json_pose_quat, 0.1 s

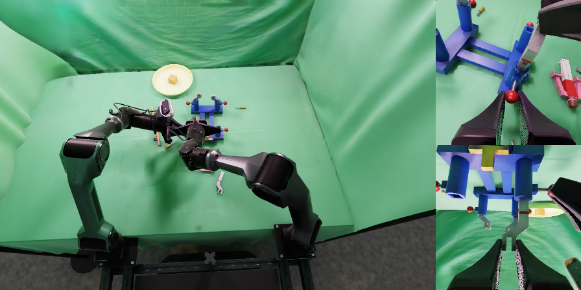R 391 13 140, 87 -3 -50, 2 100 -3, 16. L 399 77 61, 5 -82 -58, -95 -22 22, 16. Camera -89 -36 883, 45 -2 -89, -3 -100 1
{"right": {"position": [0.391, 0.013, 0.140], "rotation": [0.501, 0.001, 0.865, -0.019], "gripper": 0.016}, "left": {"position": [0.399, 0.077, 0.061], "rotation": [0.359, 0.724, -0.513, 0.288], "gripper": 0.016}}

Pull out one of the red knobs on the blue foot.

{"right": {"position": [0.393, 0.012, 0.131], "rotation": [0.504, 0.006, 0.863, -0.018], "gripper": 0.002}, "left": {"gripper": 0.005}}
